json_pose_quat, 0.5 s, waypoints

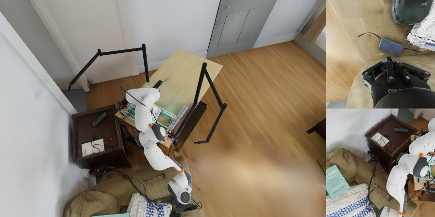R 348 585 62, -11 -12 -99, 68 -74 2, 0. Camera 583 586 1640, -46 -31 -83, -57 83 0
{"arm": {"position": [0.348, 0.585, 0.062], "rotation": [0.037, 0.929, 0.361, -0.074], "gripper": 0.000}}

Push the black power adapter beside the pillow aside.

{"arm": {"position": [0.341, 0.596, 0.059], "rotation": [0.032, 0.930, 0.361, -0.064]}}
